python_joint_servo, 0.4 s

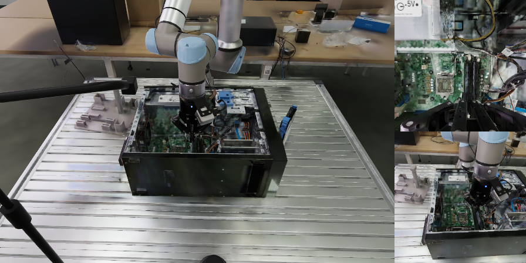R joints 72 -89 127 -135 -88 -18, 466 -2 97, 9 0 -100, -2 100 0, 4. Camera 1095 35 688, -75 -2 -67, -3 100 0
arm.servo_j([1.256, -1.556, 2.215, -2.349, -1.529, -0.311])
arm.gripper.move(0.004)

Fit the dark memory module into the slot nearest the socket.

arm.servo_j([1.257, -1.511, 2.246, -2.422, -1.526, -0.311])
arm.gripper.move(0.000)
